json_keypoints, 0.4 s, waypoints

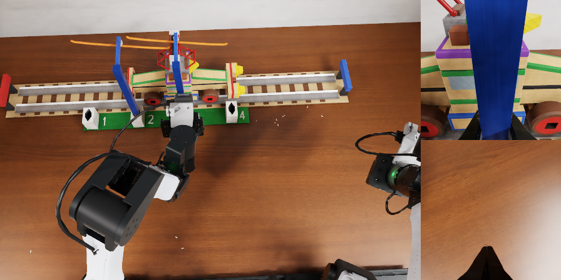R 223 -354 185, 35 -16 -92, -42 -91 0, 0. L 461 78 99, 98 0 -18, 1 -100 1, 17. Camera 29 22 899, 37 -1 -93, -4 -100 0
{"right": {"points": [180.4, -335.1, 295.1, 227.1, -345.4, 184.6, 218.7, -363.5, 184.5]}, "left": {"points": [343.4, 77.9, 120.4, 461.5, 60.2, 99.0, 461.3, 96.8, 98.6]}}

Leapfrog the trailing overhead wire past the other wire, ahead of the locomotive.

{"right": {"points": [180.5, -335.1, 295.2, 227.3, -345.4, 184.7, 218.9, -363.6, 184.6]}, "left": {"points": [340.2, 80.7, 101.7, 456.1, 46.5, 71.8, 457.0, 113.2, 73.3]}}
